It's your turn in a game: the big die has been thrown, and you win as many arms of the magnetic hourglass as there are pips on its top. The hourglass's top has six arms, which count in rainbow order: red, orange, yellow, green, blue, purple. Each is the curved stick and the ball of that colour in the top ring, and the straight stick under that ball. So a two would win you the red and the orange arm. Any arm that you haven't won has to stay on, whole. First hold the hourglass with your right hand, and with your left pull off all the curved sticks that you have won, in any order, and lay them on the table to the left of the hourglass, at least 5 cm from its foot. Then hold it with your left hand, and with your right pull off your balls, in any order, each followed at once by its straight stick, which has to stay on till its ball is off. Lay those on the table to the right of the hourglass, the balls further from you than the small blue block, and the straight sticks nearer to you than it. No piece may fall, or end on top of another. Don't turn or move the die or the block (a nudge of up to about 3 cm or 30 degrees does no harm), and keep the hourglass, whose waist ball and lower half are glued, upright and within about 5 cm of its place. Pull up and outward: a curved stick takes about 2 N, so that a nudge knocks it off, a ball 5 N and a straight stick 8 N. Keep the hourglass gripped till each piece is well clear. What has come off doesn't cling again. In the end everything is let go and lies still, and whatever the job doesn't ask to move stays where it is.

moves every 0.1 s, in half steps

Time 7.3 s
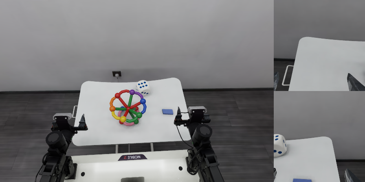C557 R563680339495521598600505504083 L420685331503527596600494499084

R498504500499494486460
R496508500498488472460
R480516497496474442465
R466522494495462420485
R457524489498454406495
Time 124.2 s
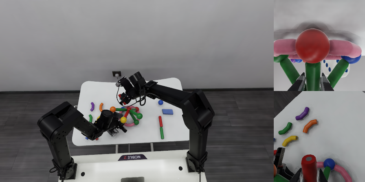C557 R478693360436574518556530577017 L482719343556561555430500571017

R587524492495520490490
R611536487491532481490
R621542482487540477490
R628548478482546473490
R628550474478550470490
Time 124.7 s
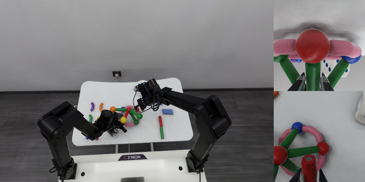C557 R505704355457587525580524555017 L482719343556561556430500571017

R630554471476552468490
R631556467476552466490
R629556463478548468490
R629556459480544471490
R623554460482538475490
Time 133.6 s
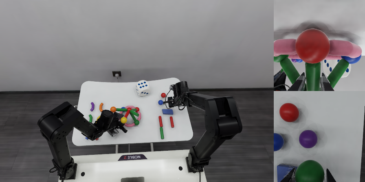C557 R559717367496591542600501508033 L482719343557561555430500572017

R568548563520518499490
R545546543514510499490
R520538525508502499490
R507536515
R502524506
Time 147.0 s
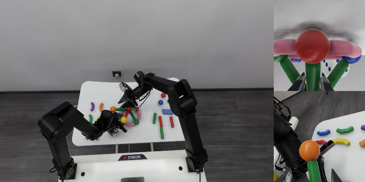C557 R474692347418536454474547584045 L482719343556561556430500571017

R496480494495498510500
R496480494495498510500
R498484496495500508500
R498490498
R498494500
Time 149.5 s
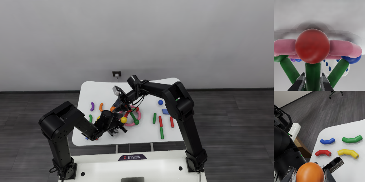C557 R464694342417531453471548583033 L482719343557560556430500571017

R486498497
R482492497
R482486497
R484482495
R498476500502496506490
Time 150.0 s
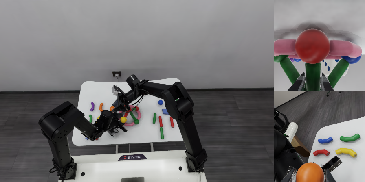C557 R463694342418534454474549583033 L482719344556560557429500570017

R514472507502496506490 L502502498
R523476510500498506490 L502500498
R527484514 L500498498
R515490509 L500498496
R506494500 L500498496
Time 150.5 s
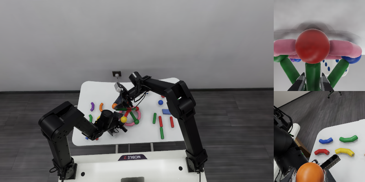C557 R467690345417532454472548583033 L482719344556560557429499571017

R500496496
R500496498
R500496498
R500496498
hold
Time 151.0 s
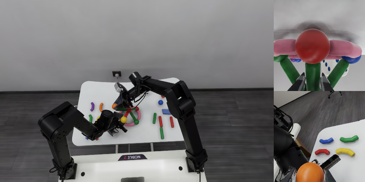C557 R467690344417532454472548583033 L482719343556561556429499571017

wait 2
R512502507500504496490
R525506516503508492490
R558520536505522478490
R587536554506534464490
R610546567507548454490
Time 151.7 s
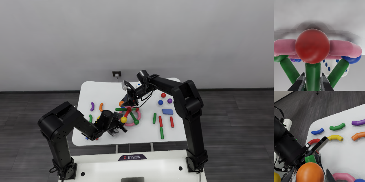C557 R479692351416543466490548587033 L482719343556561556429499571017

R620552568507554450490
R624556570507558450490
R626558571507560452490
R630558569505566454490
R632556571505572452490
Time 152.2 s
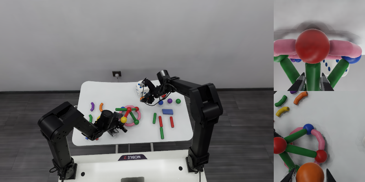C557 R509704365431572505546539580033 L482719343556561556429499571017

R632554571507580452490
R636554571509588453490
R637552573509588458490
R639548573511586461490
R638546569512574467490
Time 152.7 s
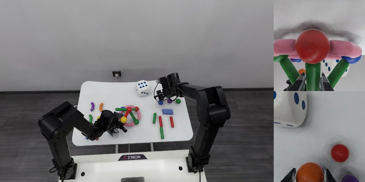C557 R539715379473588540593512536033 L482719343556561556429499571017

R634550563510564473490
R607548549507546480490
R578546537507530484490
R542540525507516490490
R525538516504508494490
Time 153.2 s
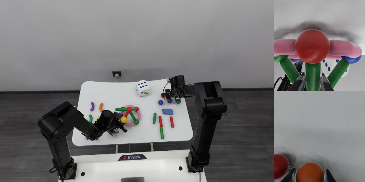C557 R556725387493588547599501512033 L482719343556561556429499571017

R515526509504506496490
R514516505502506496490
R510508505502504496514
R510506505502504496512
R510506505502504496510
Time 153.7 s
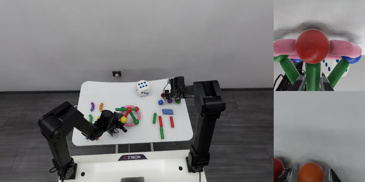C557 R556727387493587548599501511044 L482719343556561556429499571017

R510506503500504496500
R510506503500504496500
R510504501500504496500
R508502503
R506502502
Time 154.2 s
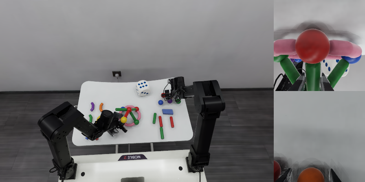C557 R557728387495588548599500510044 L482719343556561556429499571017

hold
hold
hold
hold
hold
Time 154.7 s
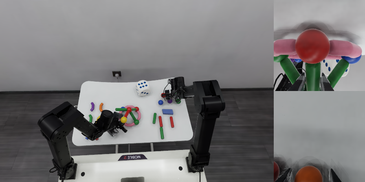C557 R558728387495588548600500510044 L482719343556561556429500571017

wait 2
R500486500
R500472500
R494448496
R490432493
R461442477496484500486
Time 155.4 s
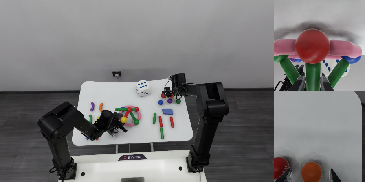C557 R557719387495587549599500510041 L482719343556561556429500571017

R430460461492470499486
R398468443486444499491
R382466436484424501500
R376462434486408505500
R376462430487400507500
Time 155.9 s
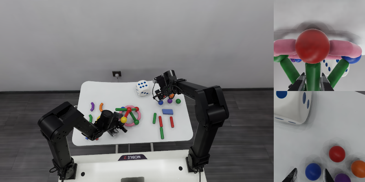C557 R532710377473590533582503557030 L482719343556561556429500571017

R381460428489396511500
R383460426489394513500
R383464422491396517500
R383462416491396521500
R381456416492404526500
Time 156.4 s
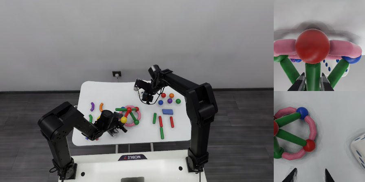C557 R503700363450586497515513598030 L482719343556561556429500571017

R383454416492412528500
R393456421492430526500
R407458426493446522500
R437468446493468514500
R459476461493482510500
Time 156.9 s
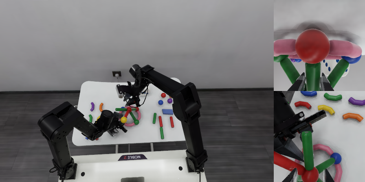C557 R481692350445578472469512594030 L482719343556561556429500571017

R484488477492492505500
R495494486494496504500
R499496486494498502500
R499494488494498502500
R499494488494498502500
R499494488494498502500
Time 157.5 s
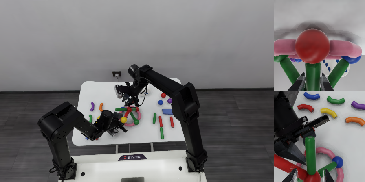C557 R480691349445577470468514594030 L482719343556561556429500571017

R499496492
R498498494
R498498496
hold
hold
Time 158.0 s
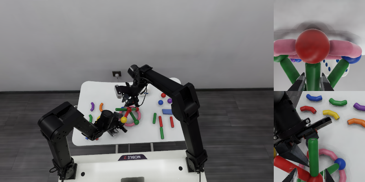C557 R480691348444577468467515593030 L482719343556561556429500571017

hold
hold
R492510495
R485522491
R475536486502498500500 L500502502
R471542486 L500504502
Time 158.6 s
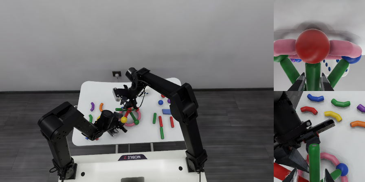C557 R477695345444576467465514592030 L482719343556561556430500571017

R475538490
R480530495 L498504502
R488520501 L498504500
R492514501 L498504500
R498510502502502498470 L498504500
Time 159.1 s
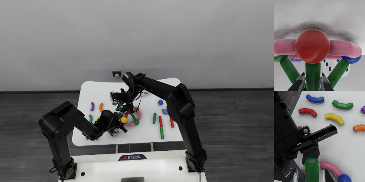C557 R473700344444576467464514592024 L482719343557560556430500571017

R502508502502502498470 L498502500
R504506502500502498483 L496504502
R504506502500502498483 L496504500
R504506502500502498483 L496502500
R500504500 L496502502
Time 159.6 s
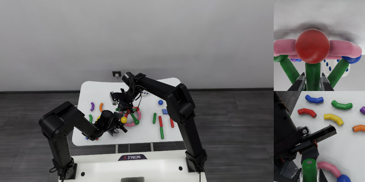C557 R473700344443576467465514593017 L482719343557560556430500571017

R496502500 L496502502
R494500498 L498502500
R490498497
R488494495
R484492495
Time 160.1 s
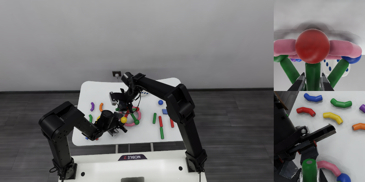C557 R472700344445577469466514593017 L482719343557560556430500571017

R482488493
R478484493
R477476490
R477468490499498508490
R477452490499498510490
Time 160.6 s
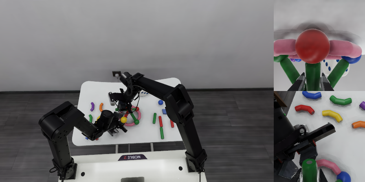C557 R472700344448580470467514594017 L482719344556560557430499571017

R479438489497498510490
R479436487495498512490 L500500498
R477436482493496516490 L498502494
R477444484495496516490 L497506492
R492474495500500506490 L502496498
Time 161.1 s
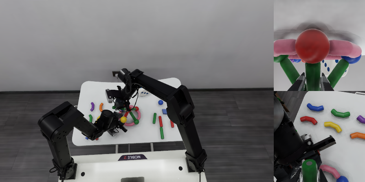C557 R469692343445577468465513593017 L482719344555561557429500570017

R500492500 L502496498
R500492500 L502496498
R498490500 L502496498
R498490500 L502496498
R498492502 L502496500
R498494500 L504496500
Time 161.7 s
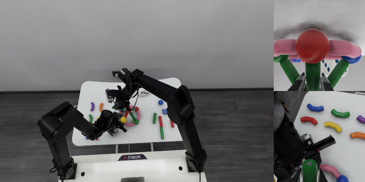C557 R469691343445577468466514593017 L481719343555561556429500570017

L504496500
L504496500
hold
L502498500
hold
R514498495498504498490
R527496490496508494490
R561500482491528479490
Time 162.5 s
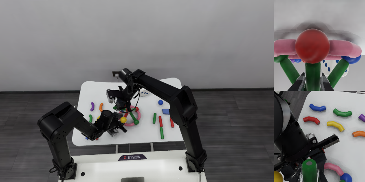C557 R472690340445578469470516594017 L481719343556561556429499571017

R592506474486548465490
R606516475483570453490
R602528477482582447490
R596542480484592447490
R592550480488596447490
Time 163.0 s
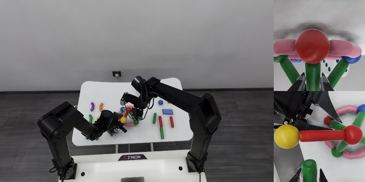C557 R496694332463592484533529590017 L482719343556561556430499571017

R585558484495600454490 L502498502
R583566486499602456490
R585580488507604462490
R587590486512604465490
R583598488516594473490
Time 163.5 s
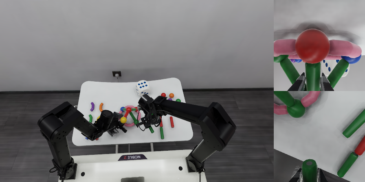C557 R516711325489599502592509538017 L482719343556561556430499571017

R577600491519584479490
R556586500517558487490
R536570506515534491490
R517554511510516495490
R511544511506506496490
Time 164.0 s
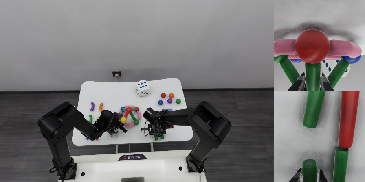C557 R525728322498599511600501506017 L482719343556561556430499571017

R507528511504502496490
R510518507504502496490
R510510505504502494514
R512508503502500494511
R512508503502500494509
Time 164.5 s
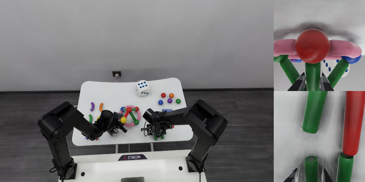C557 R525730323498599512600502505027 L482719343556561556430499571017

R512506503502500494500
R512506503502500494500
R510504503
R506504502
R504502500
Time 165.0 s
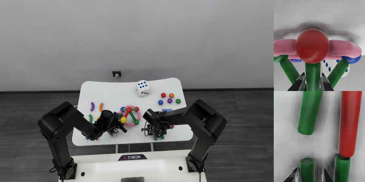C557 R526731323500599513600500505027 L482719343556561556430499571017

hold
hold
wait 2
R500484502
R500468500
R482442501500484502519
